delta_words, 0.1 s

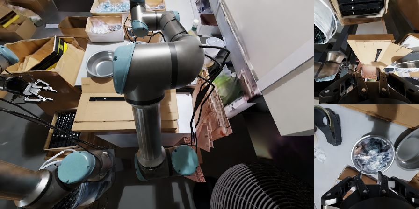R -111 565 780, -10 93 36, -96 0 -27, 60. L -555 604 336, 86 50 -7, 4 7 100, 50. Camera 754, 2 90 43, 100 -3 0

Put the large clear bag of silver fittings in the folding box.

R tipaway 0 open 1 L left 22 up 12 near 6 tipaway 4 ccw 4 tipright 4 close 1
